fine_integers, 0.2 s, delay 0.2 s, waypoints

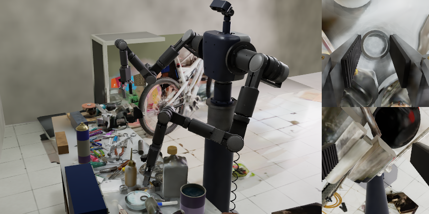R 447 -429 188, -7 1 -100, -72 -70 5, 75. L 569 328 20, 21 -12 -97, -57 -82 -2, 32. Camera 994 1675 901, -32 -88 -34, -94 35 0
44731,-42908,18833,28724,-12135,-1028,7451,56876,32822,2031,29248,-9120,3718,3241

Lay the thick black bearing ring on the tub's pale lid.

44733,-42896,18802,28715,-12145,-1028,7451,57592,34046,5464,29315,-9117,3740,2726
